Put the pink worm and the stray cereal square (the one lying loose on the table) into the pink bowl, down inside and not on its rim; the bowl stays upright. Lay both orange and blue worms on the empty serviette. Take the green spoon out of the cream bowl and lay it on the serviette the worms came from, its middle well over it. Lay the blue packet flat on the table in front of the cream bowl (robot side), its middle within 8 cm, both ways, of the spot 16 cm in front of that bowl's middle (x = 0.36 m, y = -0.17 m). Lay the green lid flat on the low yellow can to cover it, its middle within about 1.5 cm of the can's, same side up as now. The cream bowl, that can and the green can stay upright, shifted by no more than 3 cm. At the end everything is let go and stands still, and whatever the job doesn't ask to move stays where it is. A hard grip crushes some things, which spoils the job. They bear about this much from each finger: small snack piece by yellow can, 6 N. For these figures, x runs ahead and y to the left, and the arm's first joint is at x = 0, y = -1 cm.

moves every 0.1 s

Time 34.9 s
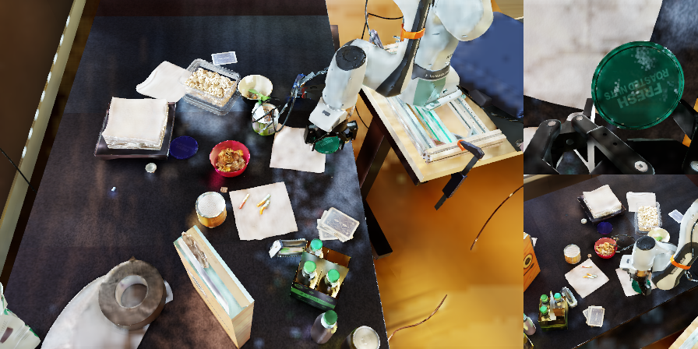C557 R547742427497600501599503512083e597588479

R463496468500486496490
R463498468500486496490
R463498467500486496490
R462499466499485496490
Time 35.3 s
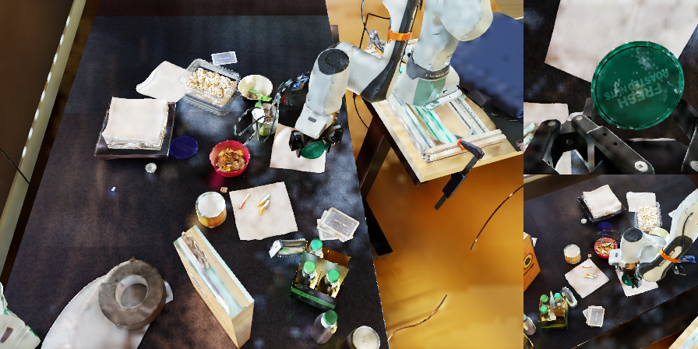C557 R536739420496600501597503525083e592591478

R461499466499485496490
R461500466500485496490
R460501467500485496490
R460502466500485496490
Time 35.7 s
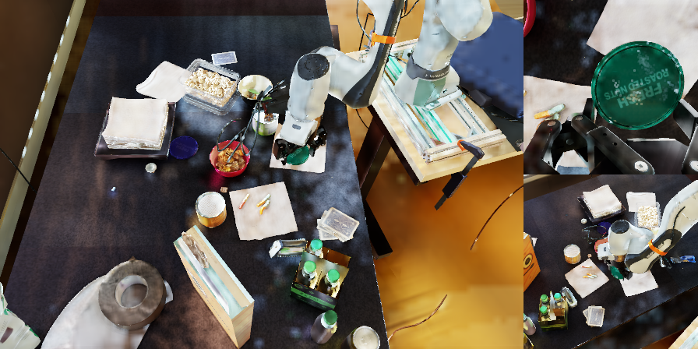C557 R524736412497600500593503537083e586595477

R460502466500485496490
R460503465500485496490
R460504465500485497490
R461504464500485497490
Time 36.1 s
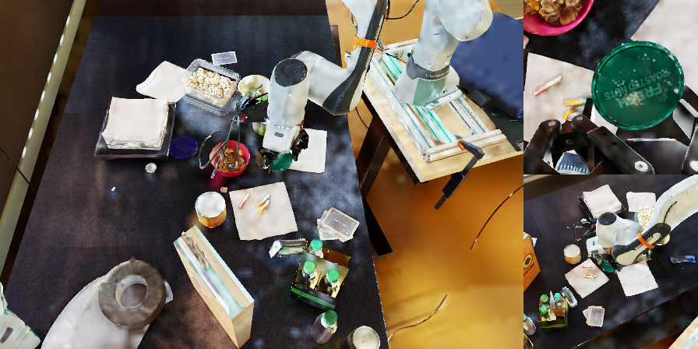C557 R512734406497600500587503549083e579601476

R461505464500485497490
R461506463500485497490
R461506463500485497490
R460507463500485496490
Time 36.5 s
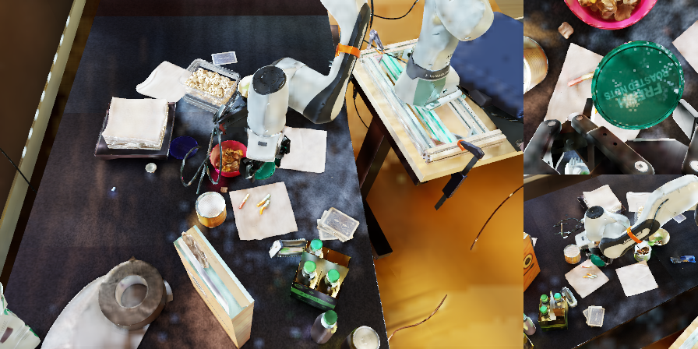C557 R502733399497600500581503559083e573607473

R460508463500485496490
R460509463500485496490
R460511463500485497490
R460513463500485497490
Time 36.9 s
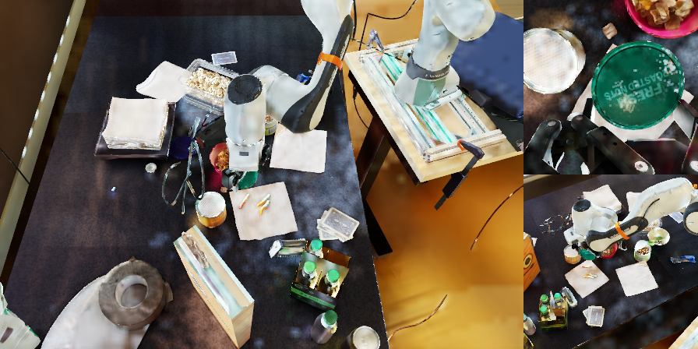C557 R488731391497600500571502570083e566618468

R459514463500485497490
R460516464500486497490
R463518467499487497490
R473519474499490497490
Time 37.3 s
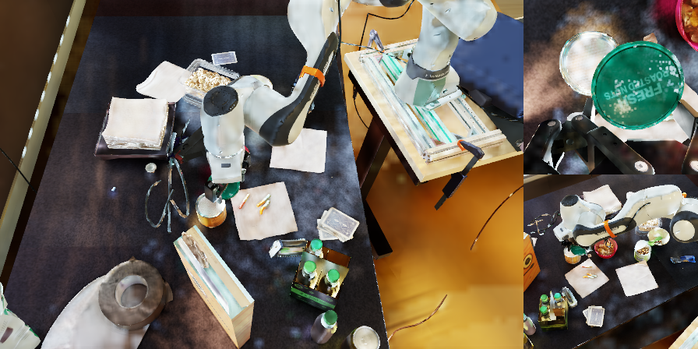C557 R478731383497600500562502578083e562630462

R477521478500491497490
R481522481500492497490
R483520482500492498490
R488522485500493498490
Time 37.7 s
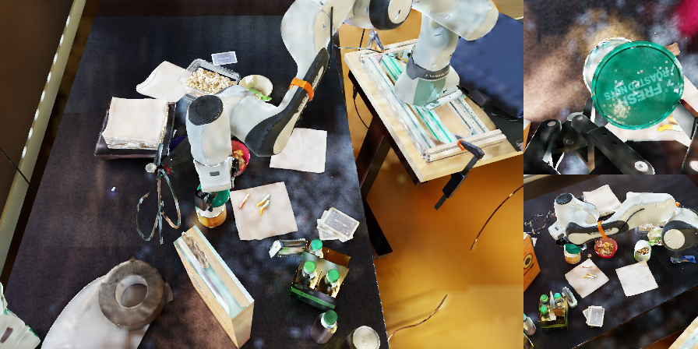C557 R472734379498600499557502582083e560641457

R493523489501495498490
R497524492501496498490
R499522494501496498490
R500521495500496499490
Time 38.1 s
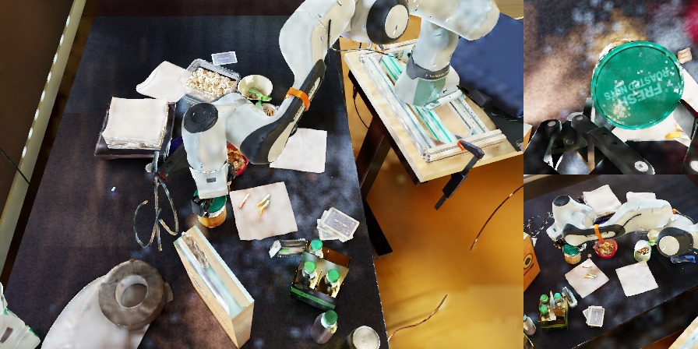C557 R470737378498600499555501583083e560647454

R502520496501497499490
R502518496501497499490
R502516496
R502515495
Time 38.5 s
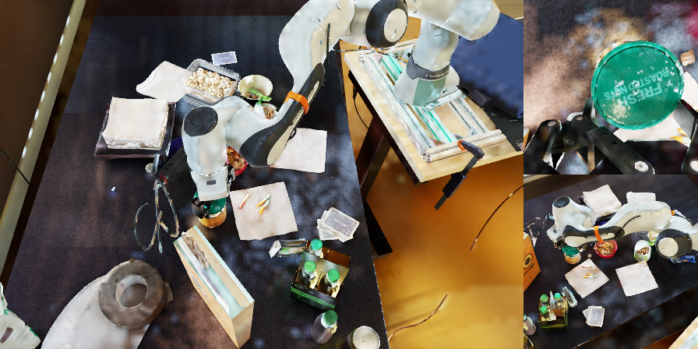C557 R470740378498600500555501584083e560649453

R503514496
R503513496
R503512497
R503512497
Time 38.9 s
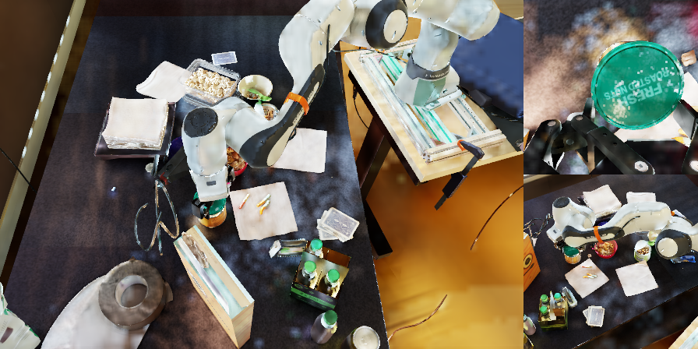C557 R469740377498600500555501584083e560650453

R503512497
R503511496
R503508497
R502504498
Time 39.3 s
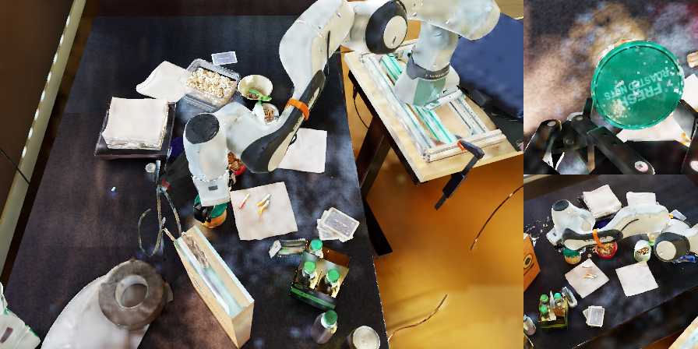C557 R470743377498600500553501585083e560652452

hold
R501498500
R502498500
R502499500
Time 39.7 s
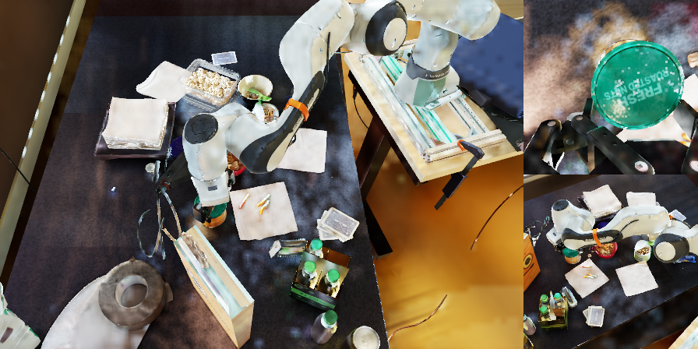C557 R470743377499600500553500585083e560653451

hold
hold
hold
hold
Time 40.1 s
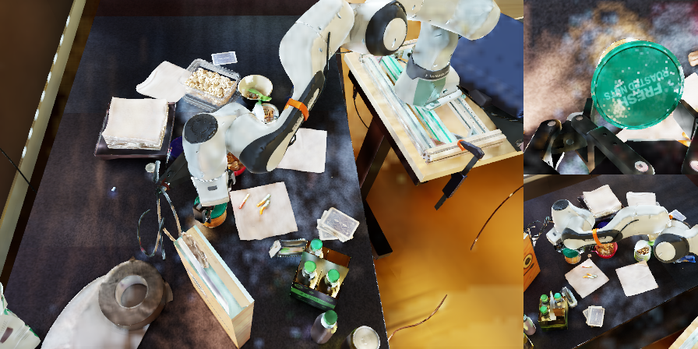C557 R470743376499600500553501585083e560653451

R501499501500500499514
R501499501500500499505
R500491501500500500505
R500483501500500500505
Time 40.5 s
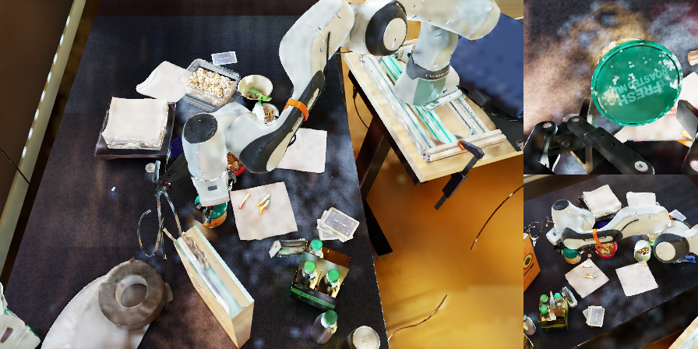C557 R470743376500600500553500585088e560653451

R501479502500507500500
R502477503500514500500
R506481506500521500500
R509486510501525499500
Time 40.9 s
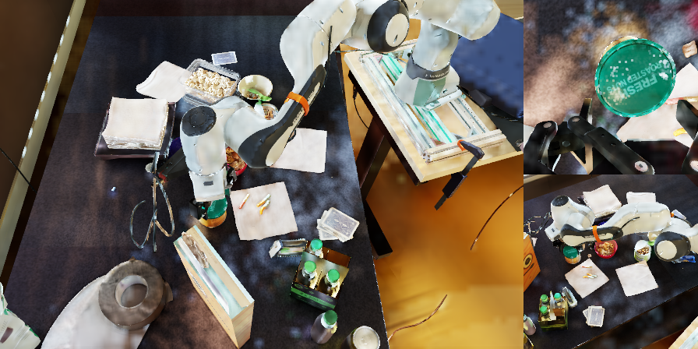C557 R470738376499600499560501580088e560651452

R513491512501527499500
R513493513501528500500
R514495514501529501500
R515496514501529501500
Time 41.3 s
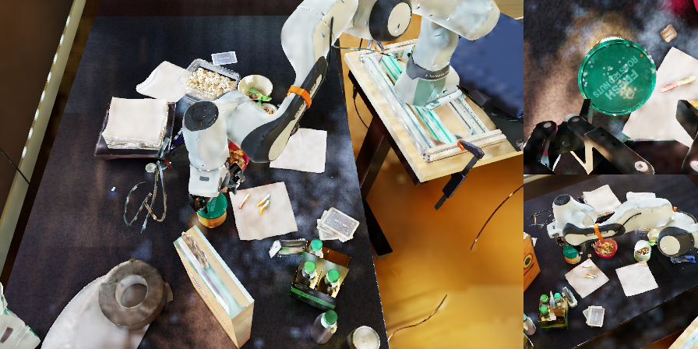C557 R472736378501600500581500558088e560644454

R516497514500529501500
R517497514500529501500
R517497515500529501500
R517497515501529501500
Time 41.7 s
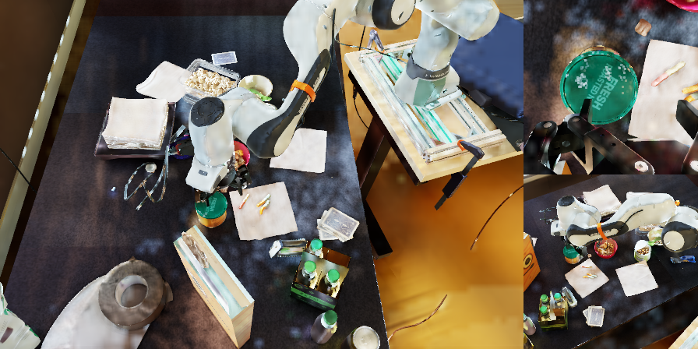C557 R475737381501600500593499537088e561638457

R517497514501528501500
R517498513500528501500
R517498512500528501500
R517498512500528501500
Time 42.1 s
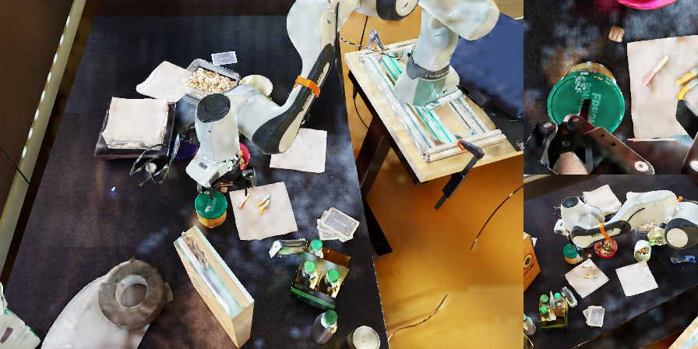C557 R478737384502600500600498510088e562632458

R517498512500528501500
R517498512500528502500
R515497509500521502500
R515497508500519502500
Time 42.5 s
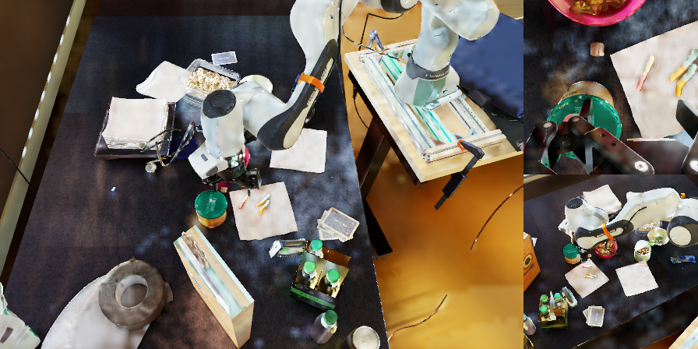C557 R481738387502600500599498483088e564628460

R514497507500518502500
R513497506500518502500
R514498506501518502500
R514498505501519502500
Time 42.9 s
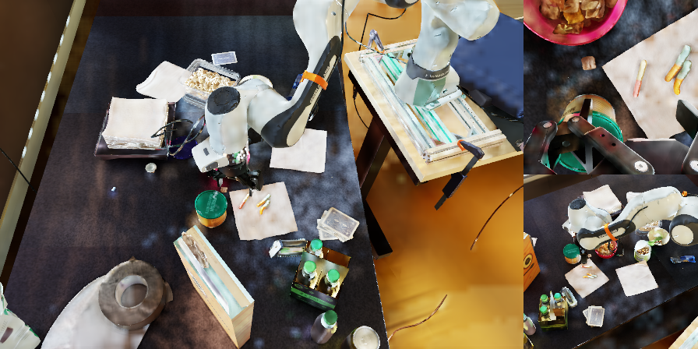C557 R483739389502600500594498467088e565625461

R514498504501517502500
R512497502500512502500
R509497501500507502500
R508496500500504502500
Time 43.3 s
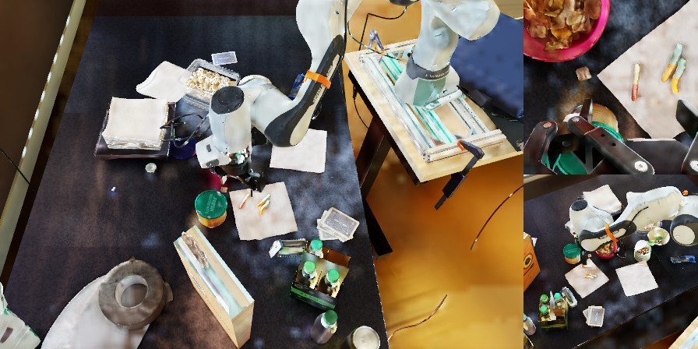C557 R485739390502600500589498454088e566623460

R507497499500502502500
R506497498
R506497498
R506497499
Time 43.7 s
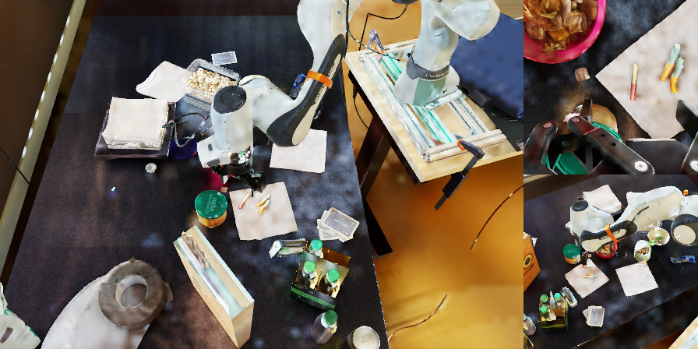C557 R486739390501600500588499453088e567622461

R504497500
R502498501
hold
hold
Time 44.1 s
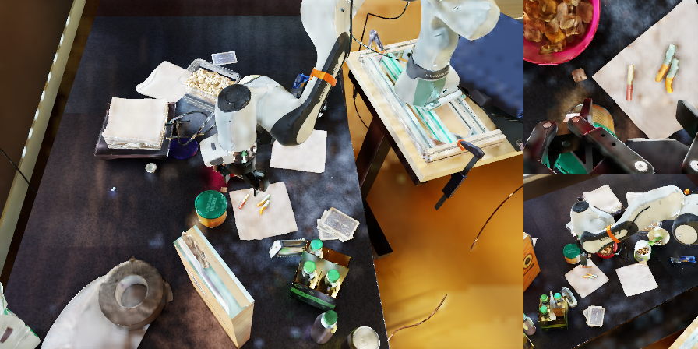C557 R487738390501600500588499453088e568620461

R498502500
R498502499
R498501499
R498501499
R498501499
R498501499
R498501499
R501512498500500500460
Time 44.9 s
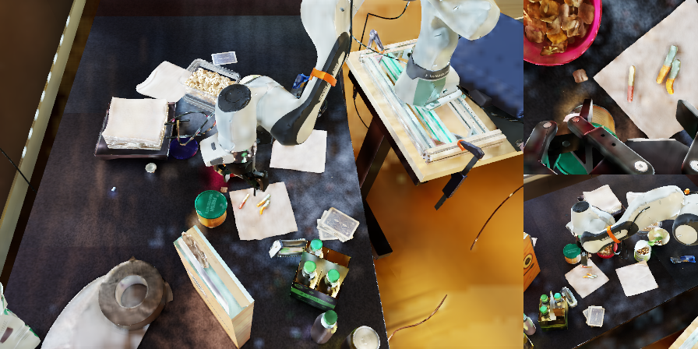C557 R487738390500600500588500453087e568620461

R503522497500500500460
R504531497500500500460
R504534497500501500460
R503527498500501500460
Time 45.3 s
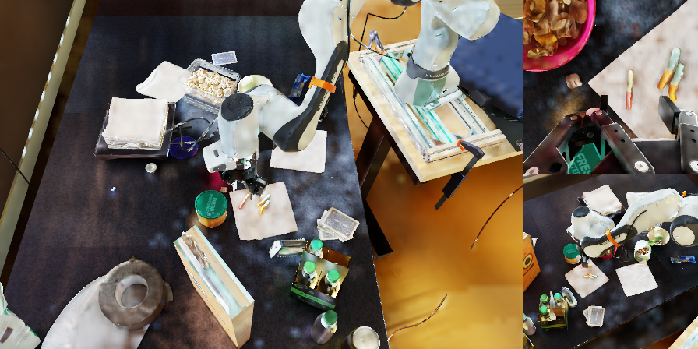C557 R488745390501600500588500453052e567623460

R501522499500501500466
R499517499500501500476
R498514499500500500485
R498511499500500500494
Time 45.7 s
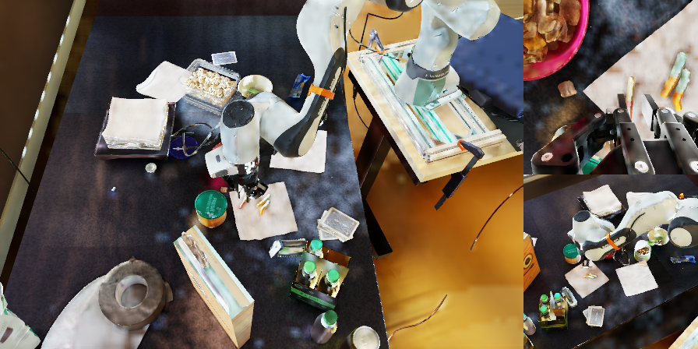C557 R489750390501600500588499453023e566625459

R497511498
R497511498
R496511498
R496510498
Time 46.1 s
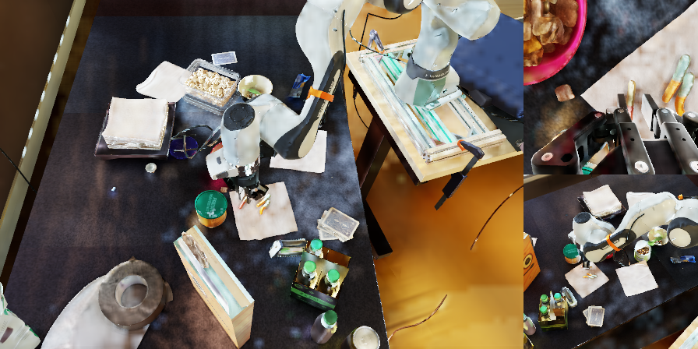C557 R489752390501600500588499453022e565626459

R496510497
R496508497
R496507497
R495505497
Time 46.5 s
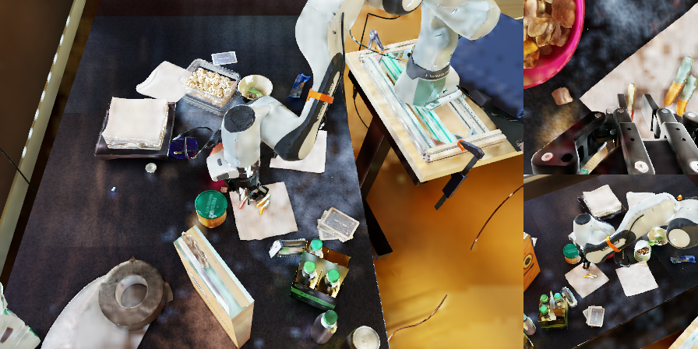C557 R489754390501600500588499453022e565627459

R495504497
R495504497
R495503497
R496503498
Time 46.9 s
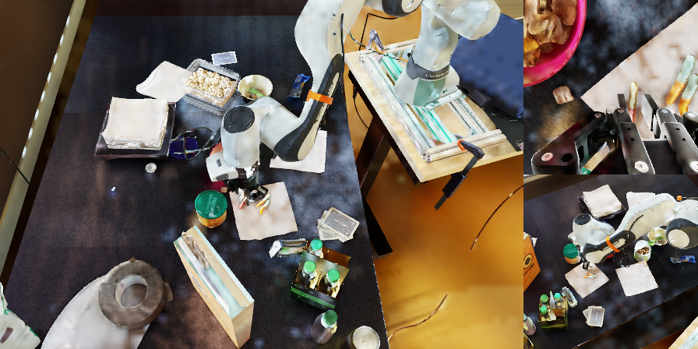C557 R489754390501600500588499453022e565628458

R497503498
R499502499
hold
hold
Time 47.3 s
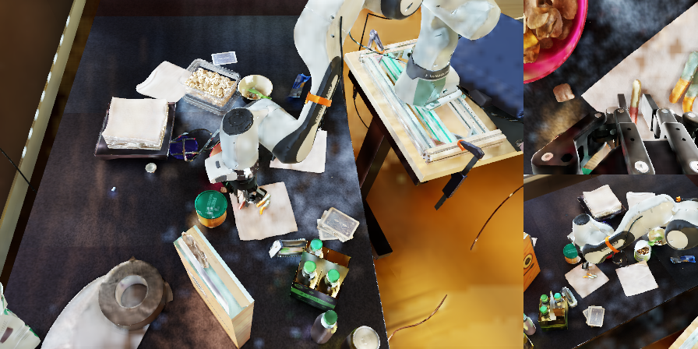C557 R488755389501600500588500453022e564629458

hold
hold
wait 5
R501499501500500500477
R501499501500500500477
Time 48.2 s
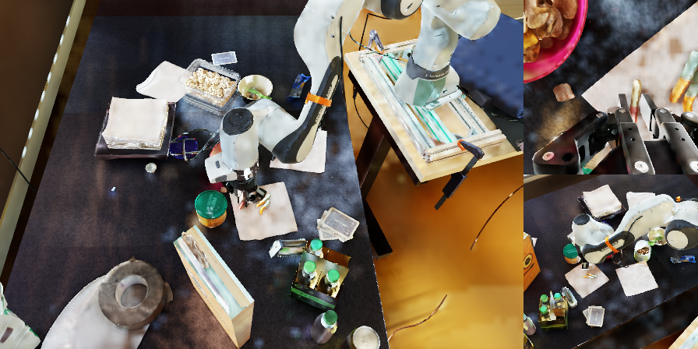C557 R488755389500600500588500453015e564629458

R501499501500500500480
R501499502500500500489
R501499502500500500491
R501499501500500500492
R501487503500500500492
R500476504
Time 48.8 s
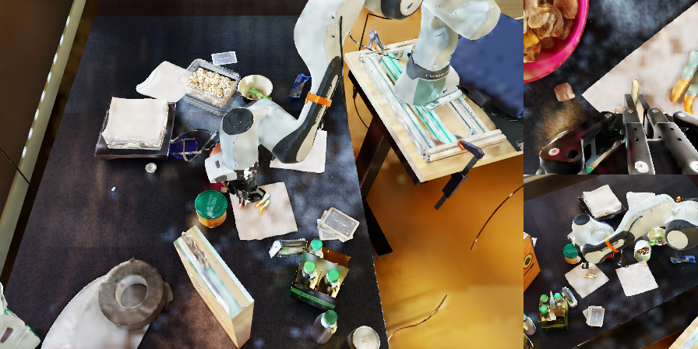C557 R487754389500600500588500453008e564628458

R498465513
R497458521
R496458531
R497462538
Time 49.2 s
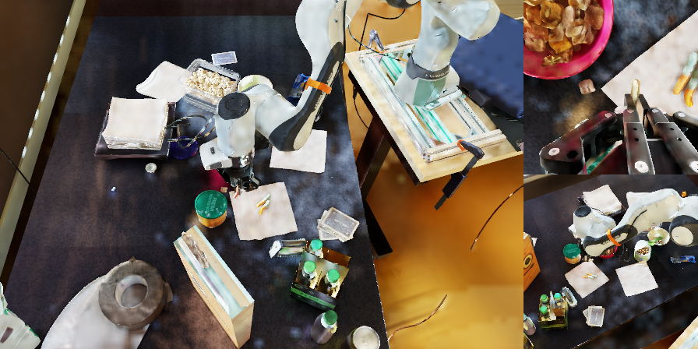C557 R484746393499600501588502452007e566624460

R498468541
R499472541498498497492
R499477541498498497492
R499481541497498497492
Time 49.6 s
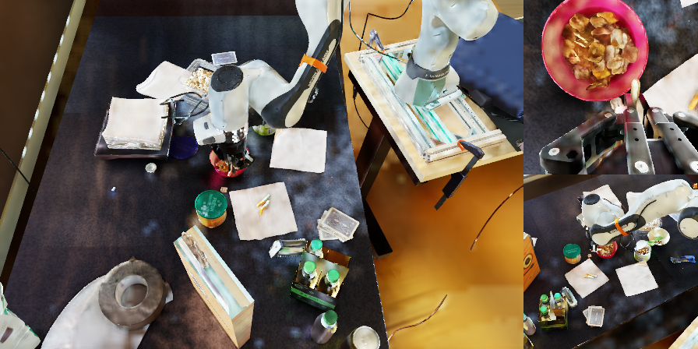C557 R480737408498600503587503451007e567616467

R500489539497498497492
R501495535497498497493
R503498523497498498493
R504506513497498498493
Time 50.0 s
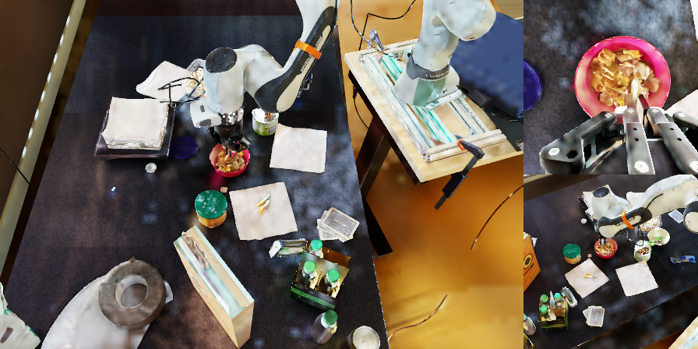C557 R478736419500600504587502451007e568614472

R504510506496498499493
R503511503496497499493
R501513500496497500492
R499514499496498500493
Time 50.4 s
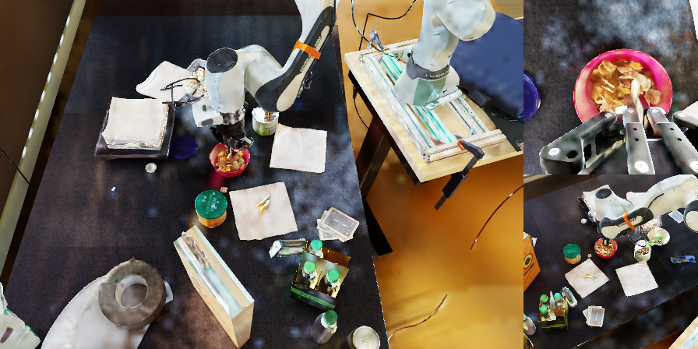C557 R479739422501600504587501451007e567614473

R498514497496498500493
R497513496496498501493
R497512495496498501493
R497512495496498501493
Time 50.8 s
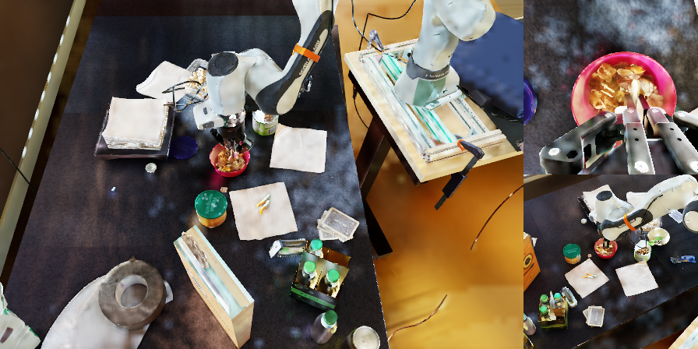C557 R480742422501600503587501451007e566615473

R497510495496498501492
R497509495497498501493
R497507496497498501493
R496505496497498501493
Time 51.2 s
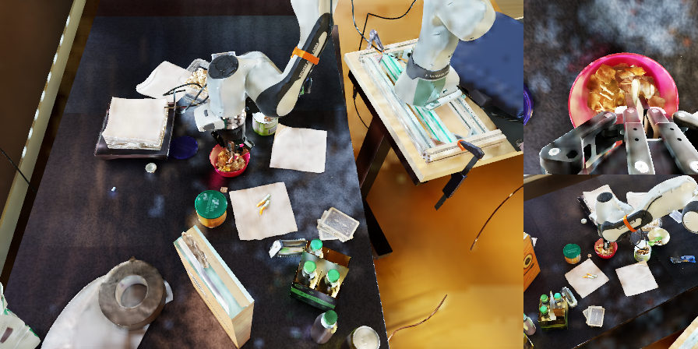C557 R480744422501600503587500451007e566616473

R496504496497498501493
R496503496497498501493
R496503495497498501493
R496503495497498501493
R497503496497498500493
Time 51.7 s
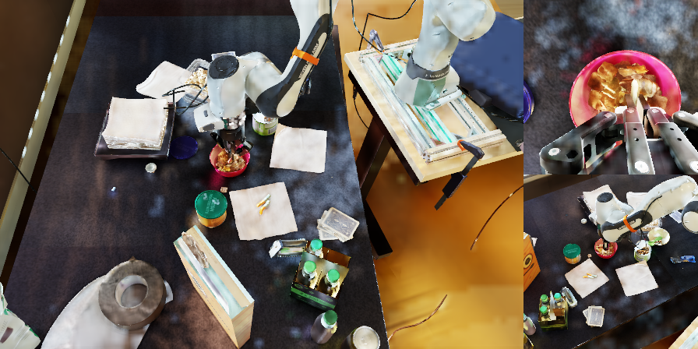C557 R479744421500600502588501452007e565616473

R499502497
R499501498
hold
hold
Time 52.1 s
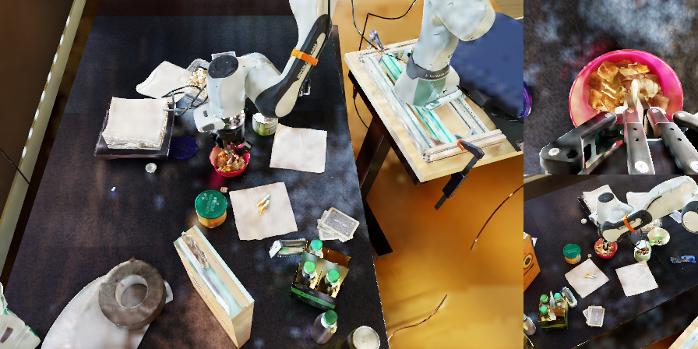C557 R479745421500600500588500453007e565617473

R500499498
R500499498
R500499498
hold
hold
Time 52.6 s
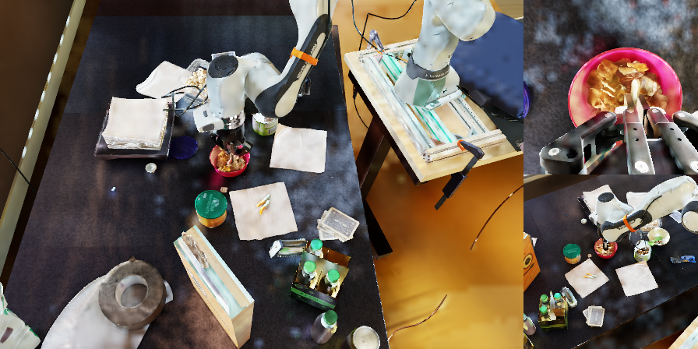C557 R479745421500600500588500453007e565617473

hold
hold
hold
R500500501501500500527
R500500501501500500527
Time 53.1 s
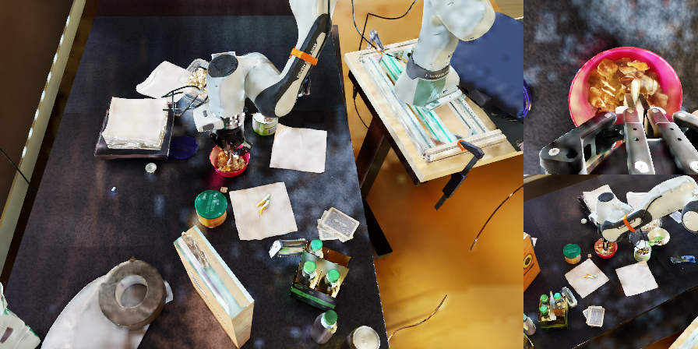C557 R479745421500600500588499453012e565617473

R500488500501499500526
R500477499501498500517
R497471489501493500508
R494467480501489499500
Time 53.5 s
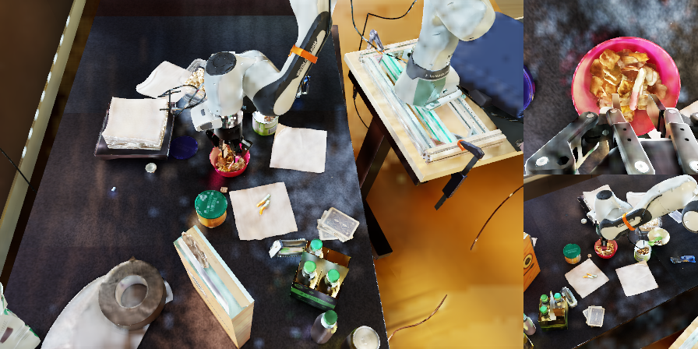C557 R477741418500600499590500456034e565616473

R492471472501485499500
R490479469501485500500
R490489474502488500500
R490498477502489500500
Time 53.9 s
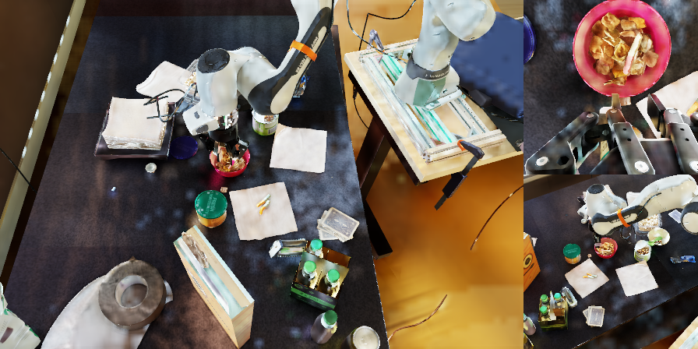C557 R475733409501600498595499468034e565617471

R489503480503490500500
R489504483503491500500
R489503486503493501500
R490502488503494501500
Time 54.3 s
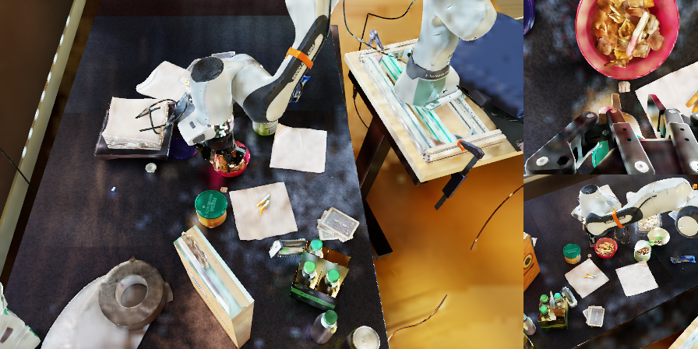C557 R473733404501600498597498475034e564622468

R493501493503495501500
R494500495503496501500
R494500495503496501500
R494500494503495501500
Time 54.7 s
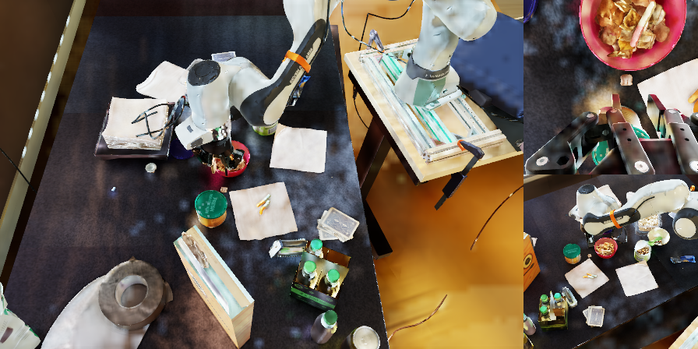C557 R472734401501600497597498478034e563624467

R494500493503495501500
R495501494503496501500
R496501497503497501500
R496501500503498501500
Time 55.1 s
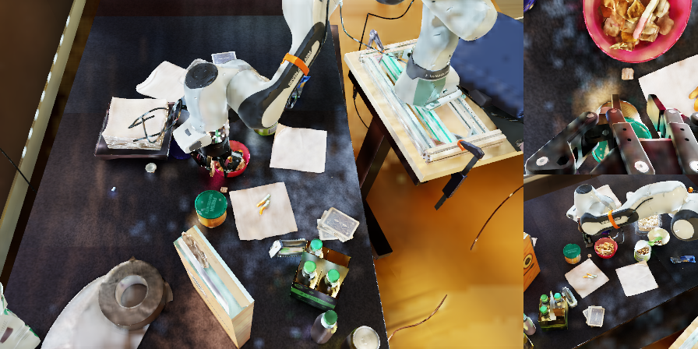C557 R471733399502600497598498481034e562626466

R497501502503498501500
R498501502503498502500
R498500502503498501500
R499500501503499501500
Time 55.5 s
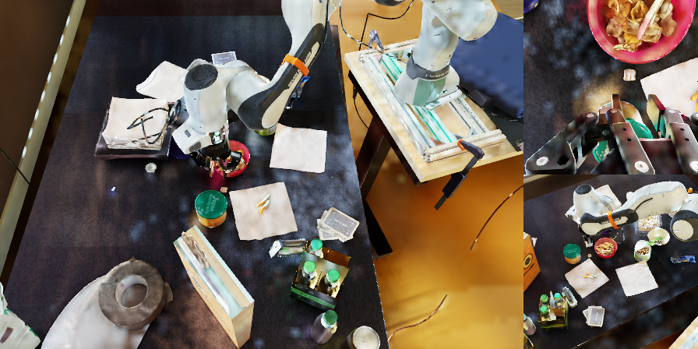C557 R471734399501600499598499482034e562627466

hold
hold
hold
R499501502
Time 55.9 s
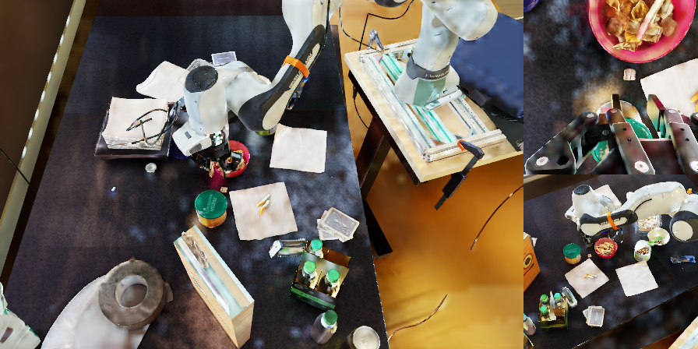C557 R471734399501600500599499483034e562627465

R499501502
hold
hold
hold
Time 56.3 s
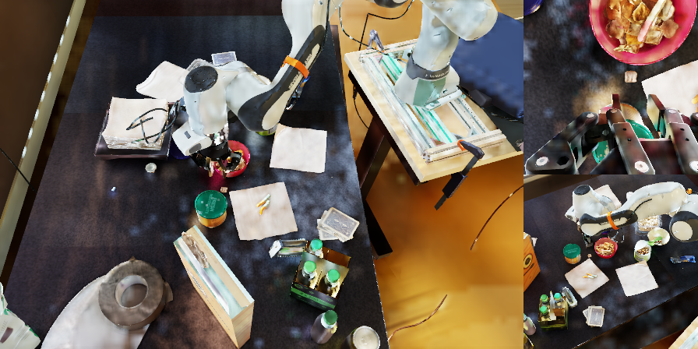C557 R470734400501600500599499483034e562627465

hold
hold
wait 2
R502510502
R504521502
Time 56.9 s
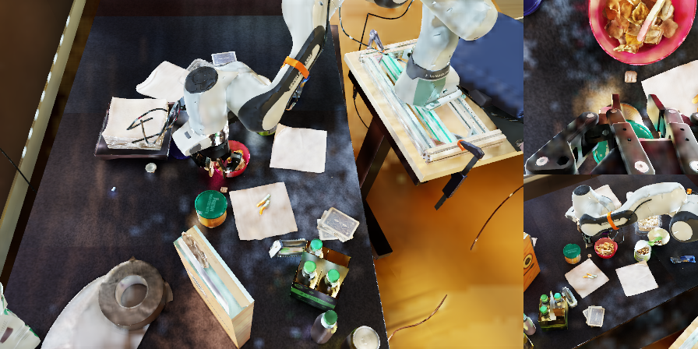C557 R471735400501600501598499482034e562628465

R505532503
R505538502
R504530501
R503526500
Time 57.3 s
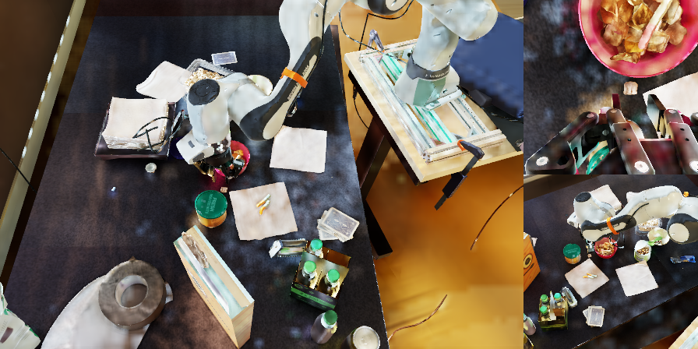C557 R472743401502600501598498482034e560631464

R502521500
R502515500
R501515500
R501514499
